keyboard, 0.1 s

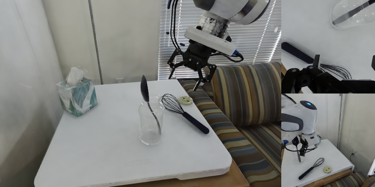R 137 276 516, -38 91 -13, -87 -31 38, 88. Camera 453, -1 51 86, 100 2 0

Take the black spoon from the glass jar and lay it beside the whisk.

> a10 r11 s6 k5 e6 j2 x1
